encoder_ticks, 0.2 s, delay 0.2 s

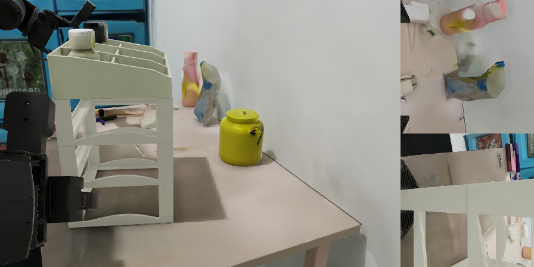R joints 33 -62 26 -88 -19 -35 33, 187 -223 45, 22 81 -55, 97 -26 0, 24. L joints 36 10 7 -135 6 38 -8, 380 244 136, 81 -9 -57, -14 -99 -3, 108. Camera 177 -774 374, 36 86 -37, 93 -37 2
2426,1339,2339,1043,1837,1650,2420,24,2458,2158,2130,509,2112,2482,1962,108

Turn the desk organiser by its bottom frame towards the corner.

2467,1336,2330,1006,1839,1669,2350,0,2458,2158,2130,509,2112,2482,1962,108
